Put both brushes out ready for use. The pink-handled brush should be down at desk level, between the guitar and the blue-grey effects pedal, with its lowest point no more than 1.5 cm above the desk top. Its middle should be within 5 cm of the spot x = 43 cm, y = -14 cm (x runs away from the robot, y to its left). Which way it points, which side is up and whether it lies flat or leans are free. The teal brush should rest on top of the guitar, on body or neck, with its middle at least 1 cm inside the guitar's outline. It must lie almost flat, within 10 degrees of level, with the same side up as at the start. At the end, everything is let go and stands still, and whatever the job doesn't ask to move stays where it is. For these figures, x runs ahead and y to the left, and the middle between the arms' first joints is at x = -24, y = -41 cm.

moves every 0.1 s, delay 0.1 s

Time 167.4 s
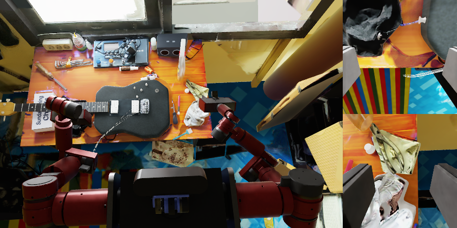C571 R541794369480577561598518509051e598774288 L388792334502600500600498504078e387770288

R444502503493505493500
R443502501494505492500
R444502500494505491500
R457500499495504493500
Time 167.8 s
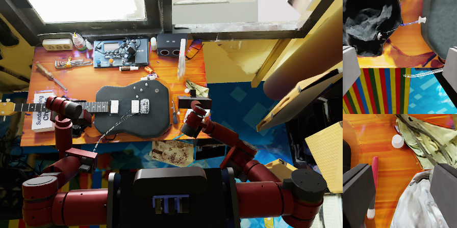C571 R518797369496585553600506498051e574762296 L388792334502600500600498504078e387770288

R472497498497502495500
R486498499
R495498500
hold
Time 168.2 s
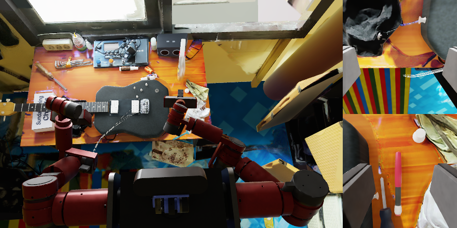C571 R508796369503587550600500495051e560752297 L388792334502600500600498504078e387770288

hold
hold
R499505503500500501475
R499510507500500500475
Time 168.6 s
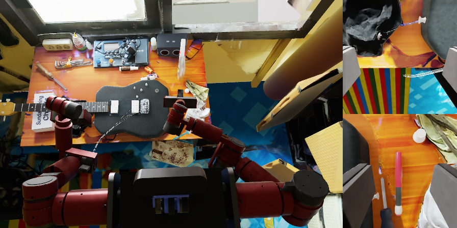C571 R508797369502587550600500495043e560751297 L388792334502600500600498504078e387770288

R500519510500501499491
R498525512
R500522507
R501517503e500500500
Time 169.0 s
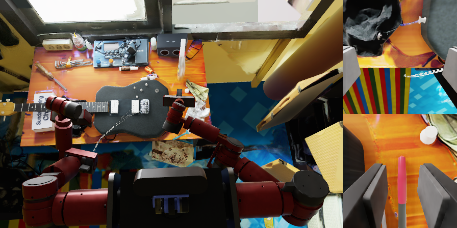C571 R507805373503586550600500495027e558750296 L388792334502600500600498504078e387770288

R501516502e501500501
R503514504
R501510502
R500507500
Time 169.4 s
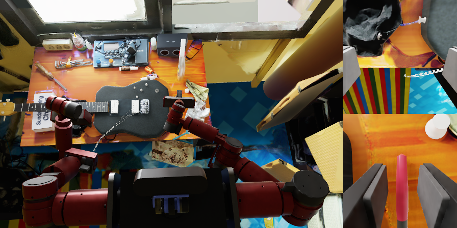C571 R507812375503586550600500495027e557749296 L388792334502600500600498504078e387770288

R500504500
R500503500
hold
Re504501503
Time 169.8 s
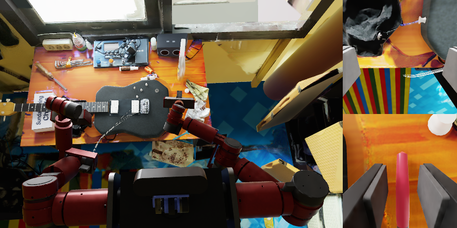C571 R507813375503586550600500495027e556749295 L388792334502600500600498504078e387770288

Re504501503
R502499502
hold
hold
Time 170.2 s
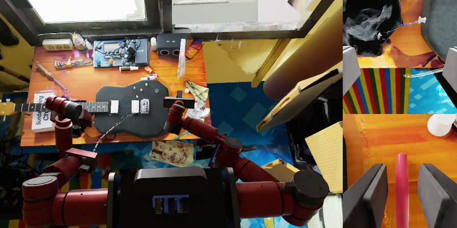C571 R507813375503586550600500494027e556749296 L388792334502600500600498504078e387770288

hold
hold
hold
hold
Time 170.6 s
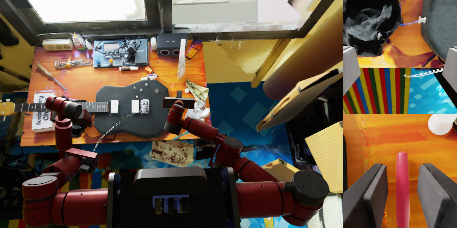C571 R507813375503586550600500495027e556749296 L388792334502600500600498504078e387770289

R500500500500500501479 L507494503500500499460
R500500500500500500479 L513487506500500498460
R501501500500500500494 L523480510502500490469
R500500499500499500495 L530476514503500482488
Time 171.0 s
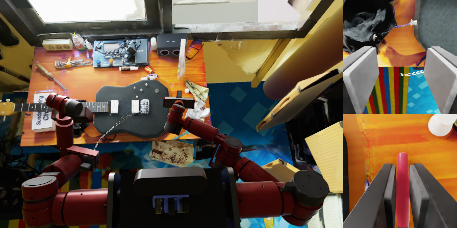C571 R507813375503586550600500495011e557749296 L392788336507600500600493504039e390768291

R500491499500500500495 L532477515504499479495
R500481499 L533478515504499479500
R498467499501500504490 L535481516503500479500
R497458499502501508490 L536483516503500479500
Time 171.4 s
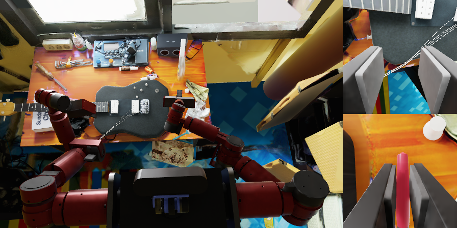C571 R507807374502587550600501495011e559749298 L406779343536593506593463503032e398763296

R494460501504504515490 L536486516503499480500
R489463502505505521490e528513507 L537489516503499480500
R484468503505505523490e521512503 L538492516503500479500
R481472505505505522490 L537494515503500479500
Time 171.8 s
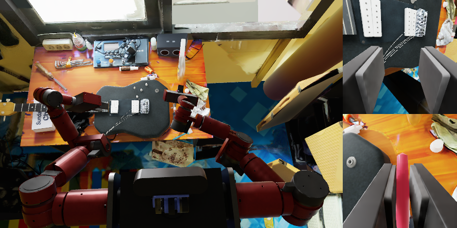C571 R502790374483582555596527489011e568753302 L422773351563576512577436501032e405761297

R475477505505505521490 L537497515503500480500
R472480506505506521490 L538499515503500480500
R469485505504505522490 L537500514502500480500
R467489506505505522490 L537502514502500480500
